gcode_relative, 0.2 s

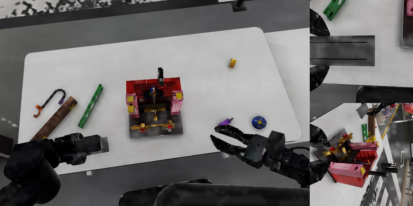R 261 -172 215, 62 63 -47, 72 -70 1, 22. L 328 305 84, 16 -7 -98, -99 2 -16, 58. Camera 141 58 925, 35 -7 -93, -19 -98 0

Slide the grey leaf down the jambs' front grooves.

T1 G91 G1 X0.0 Y0.0 Z0.0 A0.0 B0.0 C0.0 S21.9
T2 G91 G1 X15.2 Y-30.6 Z28.7 A-2.5 B-7.1 C-1.4 S17.0
